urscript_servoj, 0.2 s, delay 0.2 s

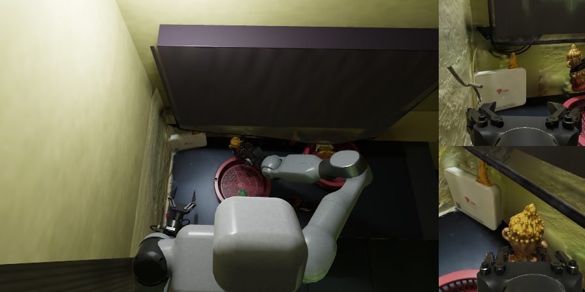R joints 19 53 -104 92 85 7 17, 542 -37 175, 55 51 -67, 73 -68 8, 46. L joints 112 -78 -31 -109 -4 -17 3, 298 208 204, 95 -16 -26, -16 -99 -1, 89. Camera 18 21 1540, 36 2 -93, 3 -100 -1
servoj([0.3270, 0.9321, -1.8169, 1.6142, 1.4921, 0.1267, 0.2985]) # right
rq_move(124) # right
servoj([1.9474, -1.3651, -0.5392, -1.8968, -0.0760, -0.2984, 0.0515]) # left
rq_move(0) # left

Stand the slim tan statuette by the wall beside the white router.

servoj([0.2007, 1.0476, -1.7480, 1.4492, 1.5288, 0.2320, 0.2909]) # right
rq_move(252) # right
